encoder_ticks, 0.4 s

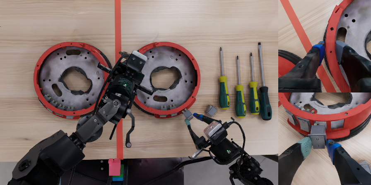R joints -1 64 -61 72 46 15 33, 214 -218 70, 62 56 -55, 62 -78 -9, 25. L joints -38 -1 66 53 -35 21 32, 381 -49 65, 61 -25 -75, -48 -87 -9, 13. Camera 296 -39 808, 0 -4 -100, -2 -100 4
2041,2780,1354,2870,2572,2214,2420,25,1621,2037,2798,2646,1645,2287,2407,13

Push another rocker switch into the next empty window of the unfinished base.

2054,2768,1356,2868,2575,2214,2399,0,1629,2039,2801,2643,1643,2288,2414,0
